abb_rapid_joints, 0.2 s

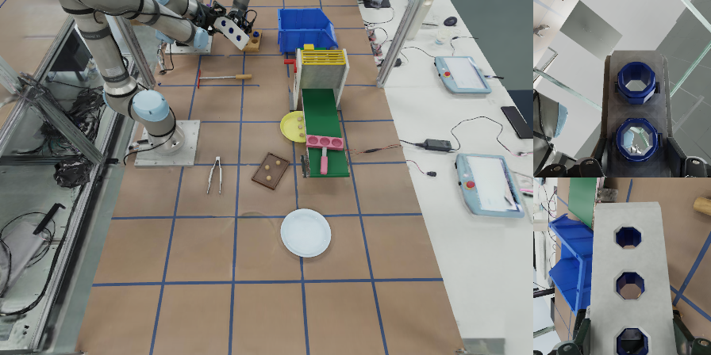R joints 152 -84 131 -184 -115 115, 248 126 240, 68 39 -62, -58 -22 -78, 69. L joints -61 -110 -137 -142 35 80, 272 120 223, -3 -96 29, 60 21 77, 55. Camera 427 -1124 998, 0 50 -87, 100 -1 -1
T_ROB_R: MoveAbsJ [151.6,-84.4,131.2,-184.3,-114.6,115.1], vmax, fine, tool0;
T_ROB_R: g_MoveTo 68.9;
T_ROB_L: MoveAbsJ [-60.5,-109.8,-137.3,-142.3,34.9,80.1], vmax, fine, tool0;
T_ROB_L: g_MoveTo 54.5;

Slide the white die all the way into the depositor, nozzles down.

T_ROB_R: MoveAbsJ [151.6,-84.4,131.1,-184.2,-114.7,115.1], vmax, fine, tool0;
T_ROB_R: g_MoveTo 28.8;
T_ROB_L: g_MoveTo 68.6;
